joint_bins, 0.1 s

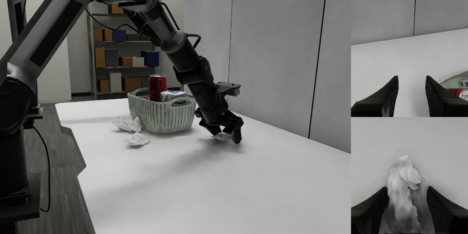R joints 24 133 -83 -21 11 24, 498 -96 13, 55 21 -81, 33 -94 -1, 60. L joints -4 90 -75 -2 40 7, 436 283 249, 62 -7 -78, -13 -99 -1, 40. Camera 81 -800 255, 35 91 -23, 93 -36 0

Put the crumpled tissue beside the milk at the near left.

128 128 128 128 128 128 42 128 128 128 128 128 128 101
